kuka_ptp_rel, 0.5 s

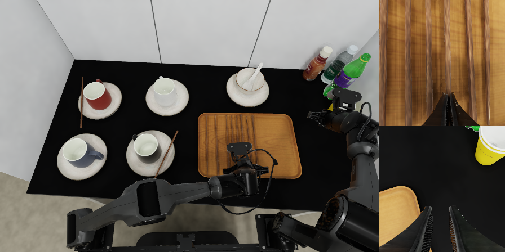R joints -24 83 -59 8 39 -15, 337 -462 154, 55 -17 -82, -29 -96 0, 16. L joints -79 139 -120 25 61 -90, 206 -215 22, 40 -23 -88, -2 -97 25, 3. Camera -25 -16 832, 44 0 -90, 0 -100 0

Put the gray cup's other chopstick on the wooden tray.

R: GRIP(16.4)
L: PTP_REL {A1 -0.17, A2 0.66, A3 -0.96, A4 0.14, A5 0.78, A6 -0.30}
L: GRIP(0.0)
